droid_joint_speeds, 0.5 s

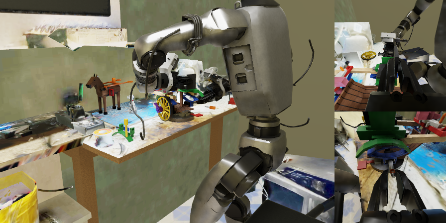R joints -11 -50 42 -6 30 -13 28, 203 -51 47, 34 86 -37, 93 -37 0, 13. L joints -64 65 -97 5 -71 -41 -53, 194 18 137, -23 -97 -8, -97 23 2, 6. Camera -363 749 302, 64 -71 -29, -74 -67 0

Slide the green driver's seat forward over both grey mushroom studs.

[0.00, 0.00, 0.00, 0.00, 0.00, 0.00, 0.00, 0.85, 0.00, -0.01, 0.00, 0.03, -0.02, 0.00, -0.03, 1.00]
